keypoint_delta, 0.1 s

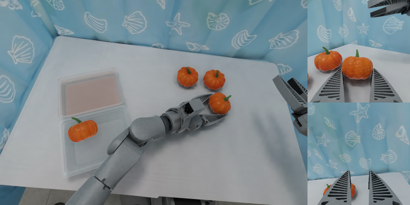R 418 357 250, -13 18 98, 97 25 8, 54. L 284 538 248, 87 28 40, 42 0 -91, 84. Camera 560, 7 90 43, 100 -7 0

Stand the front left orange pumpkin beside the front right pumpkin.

R500500500505501501496499500 L496502499511500477490501521
